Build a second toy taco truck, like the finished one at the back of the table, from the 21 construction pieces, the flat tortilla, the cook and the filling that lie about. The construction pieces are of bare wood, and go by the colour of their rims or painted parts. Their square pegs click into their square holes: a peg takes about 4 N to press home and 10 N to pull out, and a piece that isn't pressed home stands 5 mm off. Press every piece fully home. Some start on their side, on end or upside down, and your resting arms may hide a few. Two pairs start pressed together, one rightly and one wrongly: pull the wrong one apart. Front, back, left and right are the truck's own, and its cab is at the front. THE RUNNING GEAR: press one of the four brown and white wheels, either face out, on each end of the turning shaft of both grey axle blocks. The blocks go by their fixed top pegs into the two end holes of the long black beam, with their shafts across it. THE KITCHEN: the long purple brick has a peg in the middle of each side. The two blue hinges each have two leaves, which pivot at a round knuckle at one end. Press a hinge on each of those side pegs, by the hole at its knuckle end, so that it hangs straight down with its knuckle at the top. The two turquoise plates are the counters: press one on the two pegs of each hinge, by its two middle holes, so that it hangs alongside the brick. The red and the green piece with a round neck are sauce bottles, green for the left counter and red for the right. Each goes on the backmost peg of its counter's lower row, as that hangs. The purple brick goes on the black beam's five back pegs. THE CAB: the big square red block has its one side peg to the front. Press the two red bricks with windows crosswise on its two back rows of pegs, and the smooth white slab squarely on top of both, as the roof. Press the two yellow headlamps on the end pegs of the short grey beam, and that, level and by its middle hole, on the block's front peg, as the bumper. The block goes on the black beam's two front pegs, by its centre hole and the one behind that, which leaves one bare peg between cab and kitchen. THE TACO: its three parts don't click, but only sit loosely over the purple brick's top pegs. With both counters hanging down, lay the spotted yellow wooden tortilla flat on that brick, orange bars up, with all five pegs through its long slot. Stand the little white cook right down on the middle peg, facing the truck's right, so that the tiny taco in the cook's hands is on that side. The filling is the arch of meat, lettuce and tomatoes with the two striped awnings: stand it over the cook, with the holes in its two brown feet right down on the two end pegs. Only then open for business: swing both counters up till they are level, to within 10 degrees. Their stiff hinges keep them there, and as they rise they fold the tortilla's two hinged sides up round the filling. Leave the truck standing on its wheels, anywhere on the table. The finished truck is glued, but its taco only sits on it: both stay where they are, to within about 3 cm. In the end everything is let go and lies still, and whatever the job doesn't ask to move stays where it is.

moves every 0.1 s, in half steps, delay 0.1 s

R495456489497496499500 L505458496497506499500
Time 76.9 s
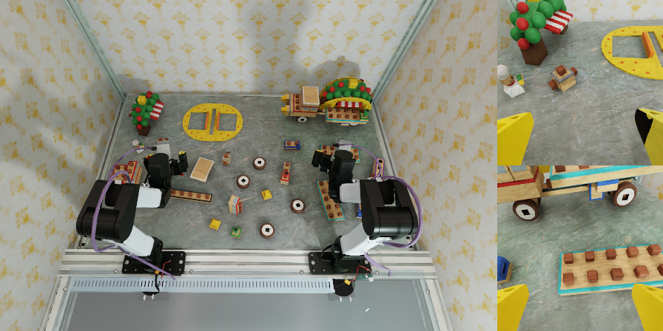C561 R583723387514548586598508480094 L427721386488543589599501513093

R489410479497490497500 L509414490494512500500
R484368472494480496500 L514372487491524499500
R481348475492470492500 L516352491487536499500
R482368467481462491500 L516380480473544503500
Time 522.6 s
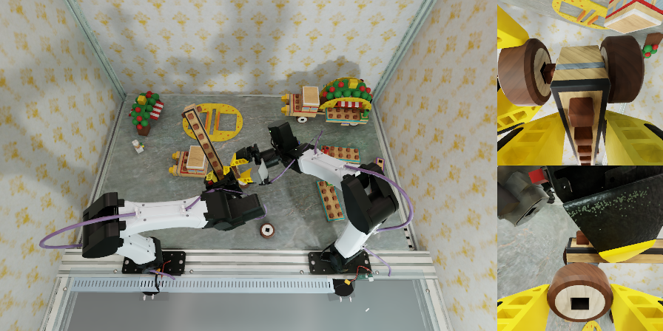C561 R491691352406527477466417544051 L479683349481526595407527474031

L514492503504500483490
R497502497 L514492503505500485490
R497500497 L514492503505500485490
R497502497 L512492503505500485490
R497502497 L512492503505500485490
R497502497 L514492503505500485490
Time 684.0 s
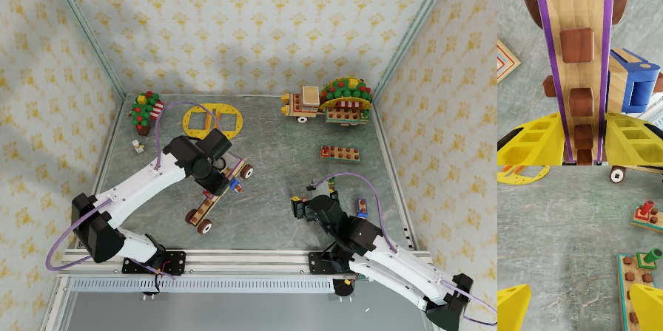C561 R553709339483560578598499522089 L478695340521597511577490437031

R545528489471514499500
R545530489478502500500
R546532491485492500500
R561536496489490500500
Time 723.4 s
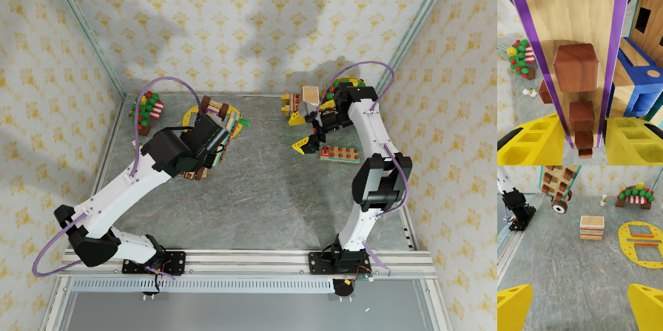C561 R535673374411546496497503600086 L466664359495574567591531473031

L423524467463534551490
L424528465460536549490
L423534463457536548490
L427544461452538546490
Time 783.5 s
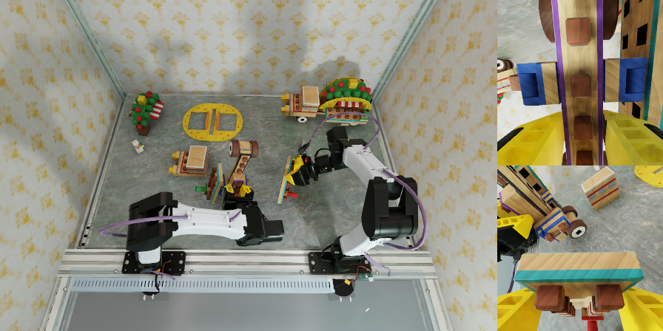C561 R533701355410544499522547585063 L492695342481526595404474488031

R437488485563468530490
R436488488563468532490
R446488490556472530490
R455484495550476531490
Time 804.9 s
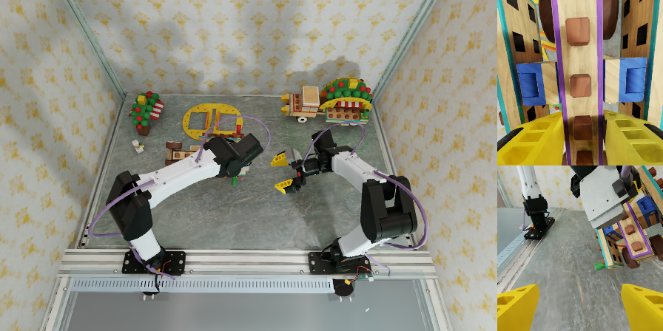C561 R522696351404526489489502599074 L475694367470575559496561421031

L542500487496454434490
L542502487494454435490
L541508485493452438490
L543508484491452439490
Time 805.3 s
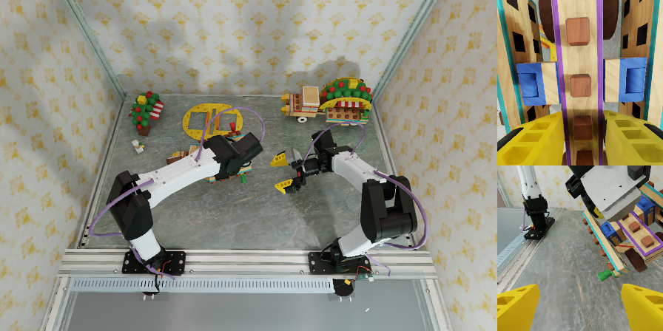C561 R522696351404526489489502599074 L477695364473580554524559423031

L545506483491450439490
L547504482490450441490
L547504482490450441490
L549504482488450442490
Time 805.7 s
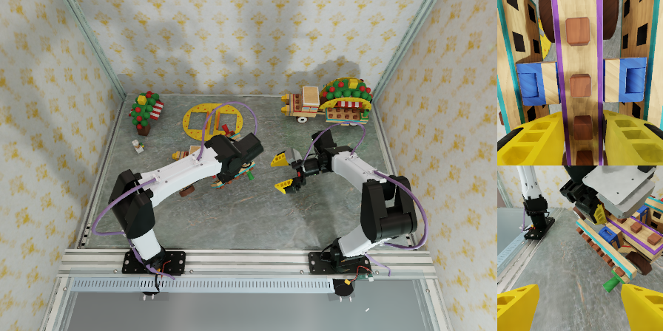C561 R522696351404526489489502599074 L478698362476585547550552431031

L550504479488448442490
L550502479487448443490
L552502478487448443490
L553500476486448445490
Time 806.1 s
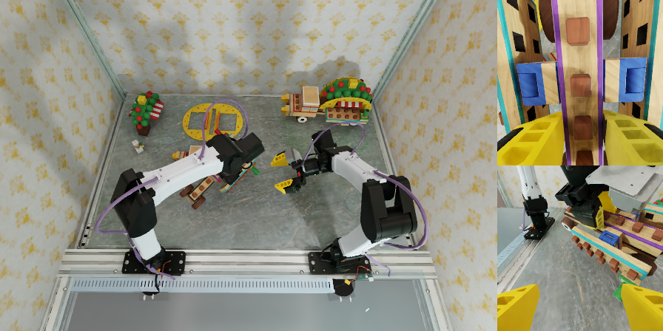C561 R522696351404526489489502599074 L481700359480589540572541445031

L553500476486448445490
L554498475484448446490
L556498472484448446490
L556496472482448447490
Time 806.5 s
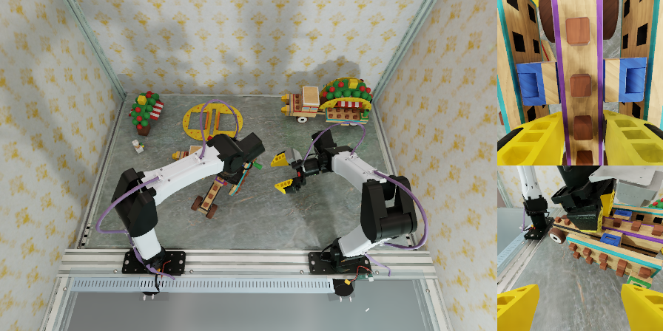C561 R522696351404526489489502599074 L483702356485593534589528464031

L557496471482448447490
L560502468482458453490
L561508464485468459490
L557506470486480467490
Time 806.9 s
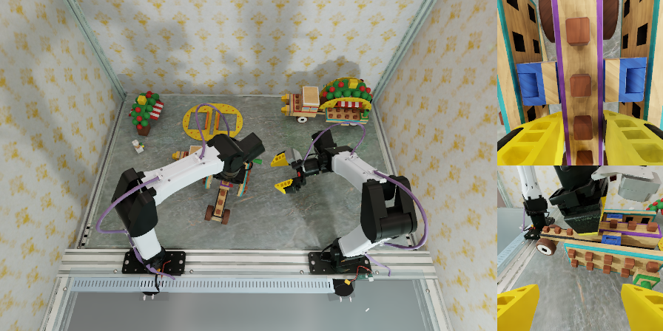C561 R522696351404526489489502599074 L485703354490595529598515485031

L556512468488486471490
L553516467486490471490
L551518467486492473490
L551514472486494473490
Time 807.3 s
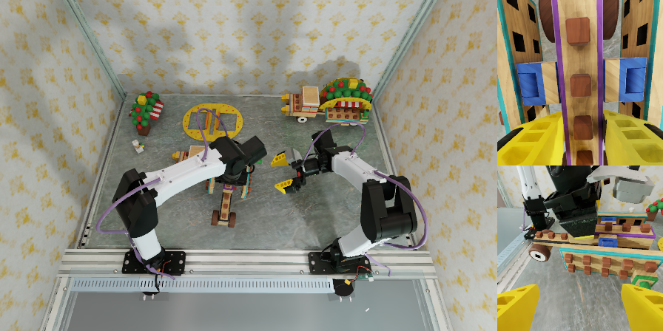C561 R522696351404526489489502599074 L487704351491596528599512492031

L552514478488496472490
L549516483489498474490
L548522484489500474490
L546522485490500476490
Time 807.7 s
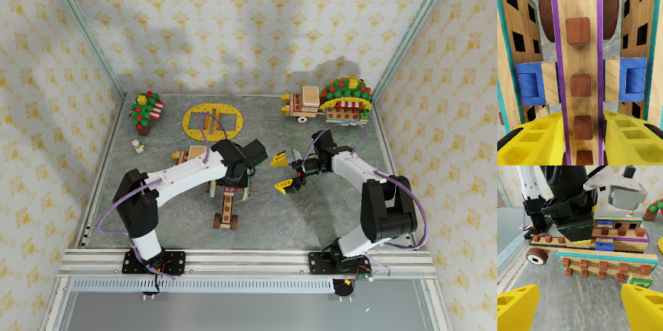C561 R522696351404526489489502599074 L487706350491596527599511495031

L548516484490502476490
L548508486489502474490
L548504486491502473490
L547504487490502476490
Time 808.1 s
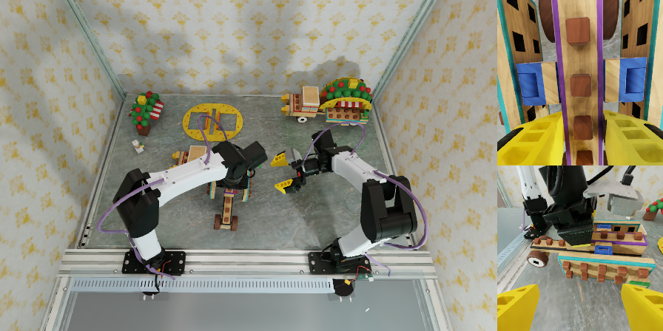C561 R522696351404526489489502599074 L487708350491596527599511495031

L546504485490502476490
L546502485490502476490
L541502485491502478490
L533500486490502482490
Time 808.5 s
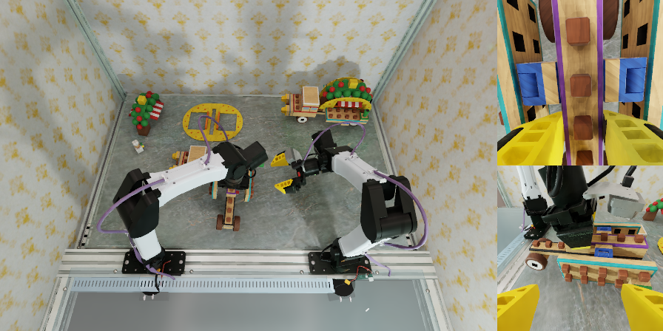C561 R522696351404526489489502599074 L489709350495596526600507495031

L523500488492502486490
L513500490492500492490
L508498494496500495490
L503498497
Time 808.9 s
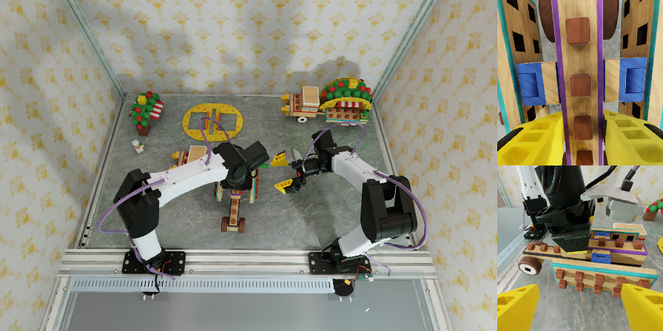C561 R522696351404526489489502599074 L493709349500597523600501494031

hold
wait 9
L500510500
L500522500
L500522500
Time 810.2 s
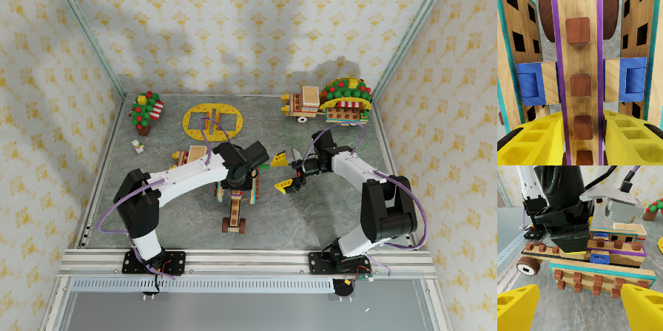C561 R522696351404526489489502599074 L493709348501597522600500494031

L498522501
L497524499
L497530499
L496536500
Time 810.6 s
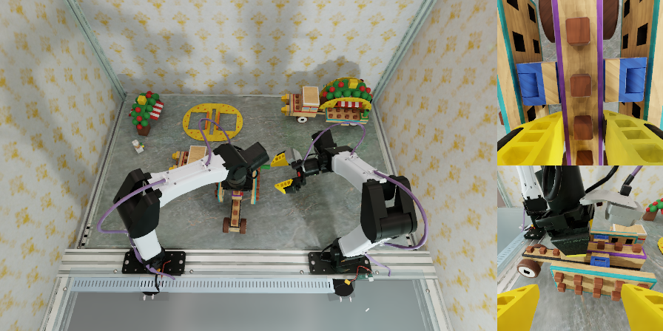C561 R522696351404526489489502599074 L493711348502597523600499494031

L496538500
L498530501
L498530501
L498532501
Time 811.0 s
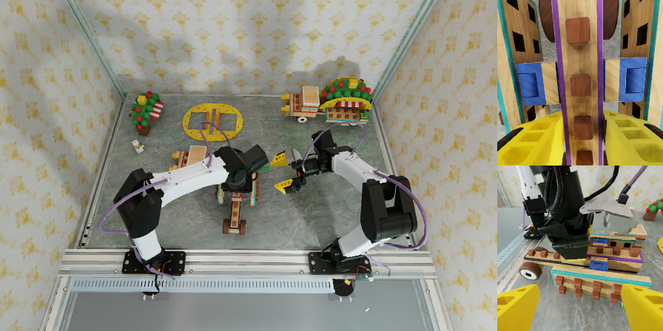C561 R522696351404526489489502599074 L493714348502597523600499494031

L497534499
L496534500
L496532500
L496528500
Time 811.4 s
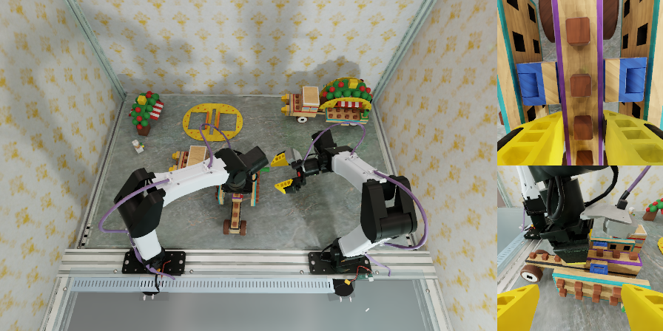C561 R522696351404526489489502599074 L493716348502597523600499494031

L496528500
L496526500
L495526498
L495524498
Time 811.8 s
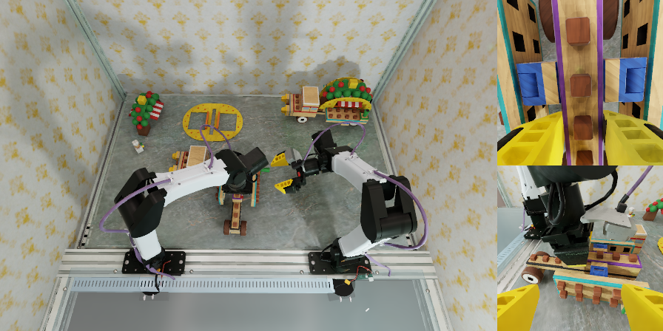C561 R522696351404526489489502599074 L494717349503597523600499494031

L495522498
L495520498
L495520498
L495516498
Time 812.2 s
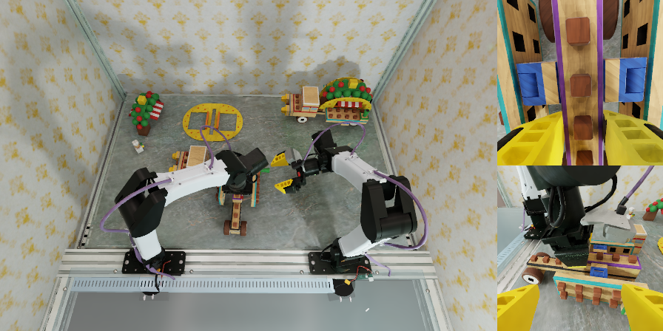C561 R522696351404526489489502599074 L493718349502597523600499494031

L496510500
L495508498
L495508498
L495508498
L495506498
L495506498
L495506498
L495506498
L495506498
L495506498
L495506498
L497504499
L500500500500500500490
L500500500500500500514
L500500500500500500509
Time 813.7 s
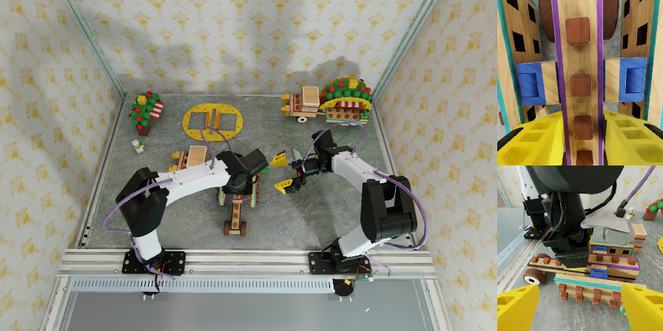C561 R522696351404526489489502599074 L493719349502597523600499494031

L500500500500500500508
hold
L499496498
L499496498
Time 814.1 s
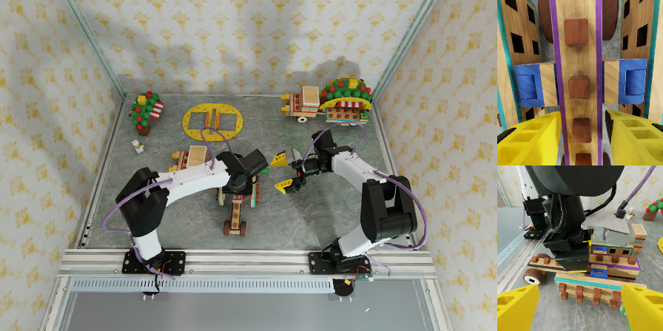C561 R522696351404526489489502599074 L494719349502597524600499494040

L499496498
L499474492
L499454487
L499432483
L497418477
L472398490
L452380505
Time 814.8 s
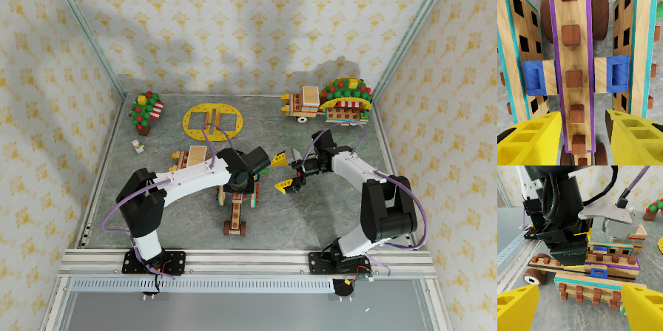C561 R522696351404526489489502599074 L495713348502597524600499494040

L429394521
L411420536
L408448535495504504500
L417466535493508505532
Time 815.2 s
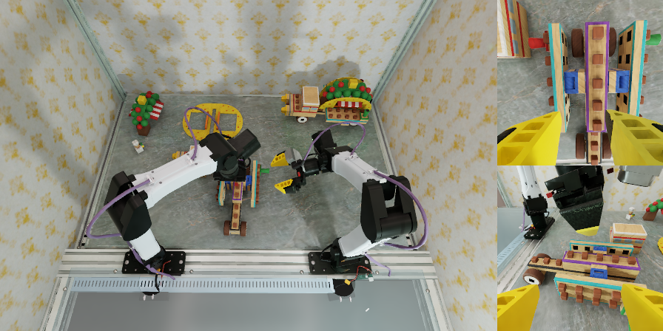C561 R522696351404526489489502599074 L486700354502596526600498497040

L426468536496510500532
L431468538496510495517
L434472539498510494500
L437480542497512493500
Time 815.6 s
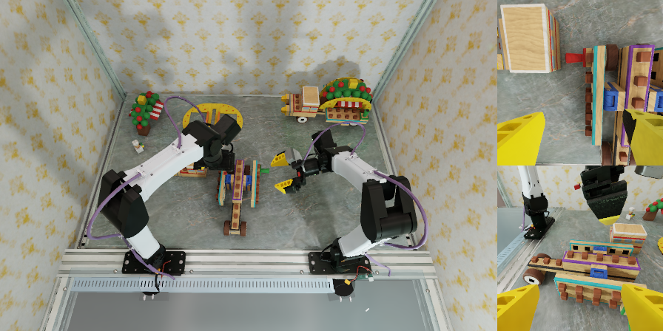C561 R522696351404526489489502599074 L473700362498597524600502499071

L442484542499512492500
L445498545501512491500
L450510547501512491500
L456520549501512491500
